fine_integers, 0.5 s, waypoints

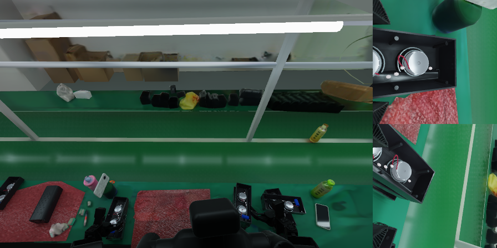R 262 -324 214, 78 23 -58, 27 -96 -2, 108. L 238 532 100, 61 -9 -79, -15 -99 0, 108. Camera -75 70 1246, 69 0 -73, -3 -100 -3
26188,-32388,21447,-26519,-3518,-13633,10797,23849,53235,9978,29194,-2219,10054,10800

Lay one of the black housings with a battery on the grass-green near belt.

26188,-32388,21447,-26519,-3518,-13633,10800,24474,53128,9549,29194,-2218,10052,8090
